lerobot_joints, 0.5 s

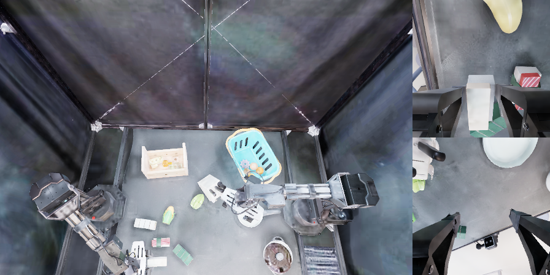R joints 2 -6 10 5 82 122, -37 -124 201, -9 3 -100, -50 -86 2, 62. L joints -47 -1 36 13 47 119, -218 211 61, 2 -21 -98, 100 8 0, 33. Camera -172 5 1142, 43 -1 -90, 2 -100 2
{"right_j1.pos": 1.5, "right_j2.pos": -5.9, "right_j3.pos": 10.3, "right_j4.pos": 4.6, "right_j5.pos": 82.4, "right_j6.pos": 121.8, "right_grip.pos": 98, "left_j1.pos": -47.3, "left_j2.pos": -0.8, "left_j3.pos": 35.9, "left_j4.pos": 13.0, "left_j5.pos": 47.2, "left_j6.pos": 119.3, "left_grip.pos": 52}

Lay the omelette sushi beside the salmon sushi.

{"right_j1.pos": 1.5, "right_j2.pos": -5.9, "right_j3.pos": 10.3, "right_j4.pos": 4.6, "right_j5.pos": 82.4, "right_j6.pos": 121.8, "right_grip.pos": 100, "left_j1.pos": -47.6, "left_j2.pos": 2.6, "left_j3.pos": 38.4, "left_j4.pos": 14.5, "left_j5.pos": 41.5, "left_j6.pos": 116.6, "left_grip.pos": 0}
